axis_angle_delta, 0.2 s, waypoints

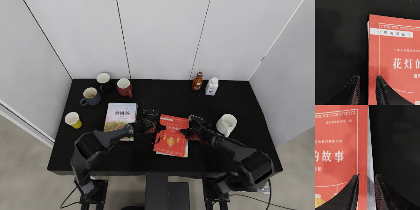R 262 -185 40, 38 13 -92, -22 -95 -22, 19. L 305 -9 43, 37 -28 -89, -21 -95 22, 19. Camera -117 3 970, 52 -2 -85, -2 -100 1

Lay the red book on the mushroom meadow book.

right position: 0.1 0.3 -1.3; rotation: -0.14 -0.02 0.99 0.6; gripper: 1.8
left position: -0.4 -0.3 -1.6; rotation: -0.17 0.12 -0.98 1.0; gripper: 1.9
